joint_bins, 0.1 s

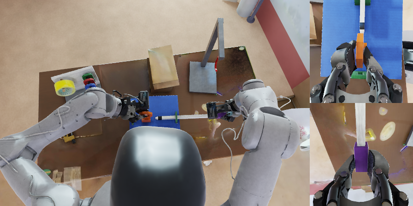R joints 45 -84 -102 -84 -24 -37 -34, 444 -290 175, -4 23 -97, 99 15 0, 24. L joints 28 -37 -27 -109 22 -30 -45, 394 63 228, 13 -70 -70, -98 -17 -2, 11. Camera 74 -3 1224, 35 2 -93, 10 -99 1

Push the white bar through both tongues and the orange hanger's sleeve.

128 127 129 127 130 128 129 0 128 128 128 128 128 128 128 0
